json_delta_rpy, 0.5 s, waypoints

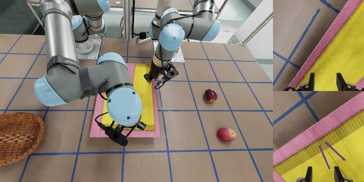R 665 31 172, -17 5 -99, -55 -83 5, 38. L 428 151 175, -12 -3 -99, 56 -83 -4, 38. Camera 812 22 706, -50 6 -87, 2 100 6

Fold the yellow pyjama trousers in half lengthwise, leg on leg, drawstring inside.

{"right": {"position": {"x": -44.7, "y": 124.5, "z": -11.1}, "rotation": {"roll": -2.4, "pitch": -9.4, "yaw": 33.8}}, "left": {"position": {"x": -143.4, "y": 11.7, "z": -14.7}, "rotation": {"roll": 1.7, "pitch": -6.3, "yaw": -33.8}}}
